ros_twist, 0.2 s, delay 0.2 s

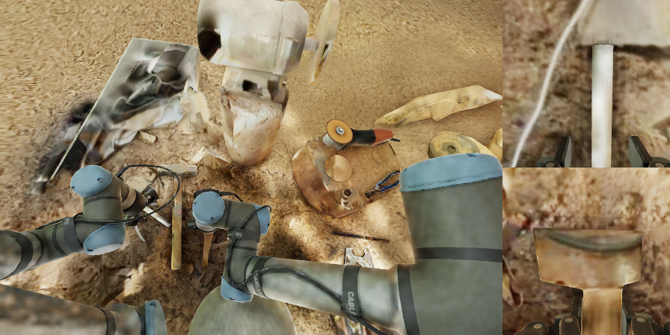R 293 239 7, 3 13 -99, 1 -99 -12, 34. L 360 448 32, 0 -3 -100, 81 -59 2, 53. Camera 166 129 796, 41 -8 -91, -9 -99 5

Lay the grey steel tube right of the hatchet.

right_twist: {linear: {x: 0.002, y: -0.001, z: 0.000}, angular: {x: 0.00, y: 0.00, z: 0.00}}
right_gripper: {position: 0.051}
left_twist: {linear: {x: 0.005, y: -0.001, z: 0.002}, angular: {x: 0.00, y: -0.02, z: 0.00}}
left_gripper: {position: 0.011}
